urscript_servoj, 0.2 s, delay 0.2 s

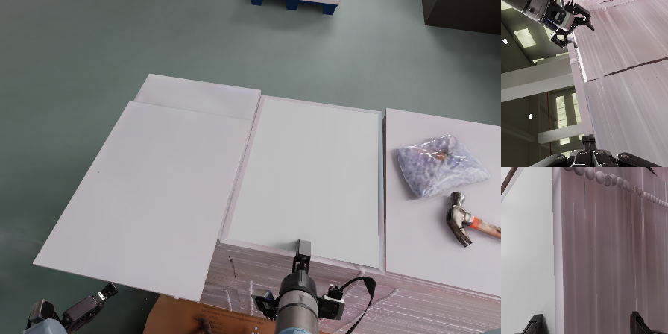R joints 111 -116 121 -143 -106 -75, 408 -54 -10, 77 1 -64, -64 0 -77, 88. L joints 138 -125 118 -2 -189 94, 232 340 43, 84 -54 3, 15 18 -97, 0. Camera 132 10 768, 55 12 -83, 21 -98 0
servoj([1.9356, -2.0270, 2.1160, -2.5009, -1.8530, -1.3167]) # right
rq_move(0) # right
servoj([2.4141, -2.1833, 2.0587, -0.0407, -3.2938, 1.6486]) # left
rq_move(254) # left

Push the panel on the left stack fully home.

servoj([1.9528, -2.0461, 2.1272, -2.4814, -1.8640, -1.3053]) # right
rq_move(1) # right
servoj([2.2381, -2.1440, 2.0451, 0.0089, -3.4659, 1.7273]) # left
rq_move(255) # left
